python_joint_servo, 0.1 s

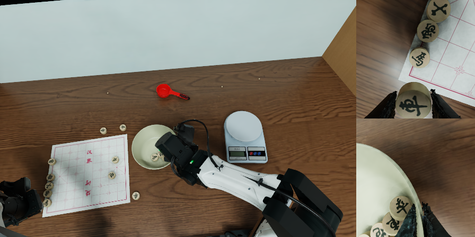R joints 46 92 50 -12 24 50, 322 -28 100, 66 8 -74, -14 -96 -24, 7. L joints 53 83 49 -47 5 30, 167 450 79, 16 8 -98, 40 -92 -2, 25. Camera 23 -15 813, 50 -3 -87, -10 -99 -2
right.servo_j([0.804, 1.610, 0.874, -0.218, 0.418, 0.872])
right.gripper.move(0.007)
left.servo_j([0.923, 1.447, 0.860, -0.828, 0.088, 0.521])
left.gripper.move(0.025)

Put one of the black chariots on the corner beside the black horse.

right.gripper.move(0.000)
left.servo_j([0.958, 1.469, 0.818, -0.784, 0.111, 0.598])
left.gripper.move(0.023)
